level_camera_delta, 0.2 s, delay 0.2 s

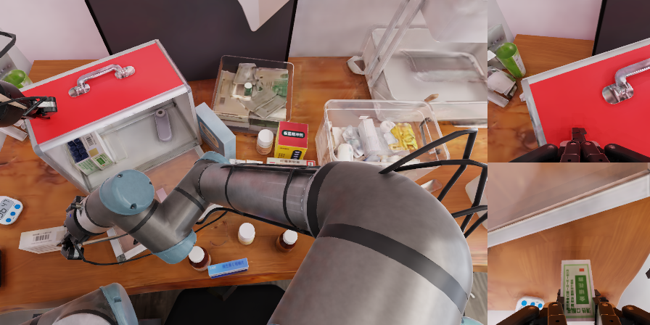R -391 674 145, -70 71 -9, 13 -1 -99, 30. L -395 492 352, -8 87 48, 99 1 16, 0. Camera 753, 2 89 45, 100 -2 0

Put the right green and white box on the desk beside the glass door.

R497516527500500500470 L500503498499500500499
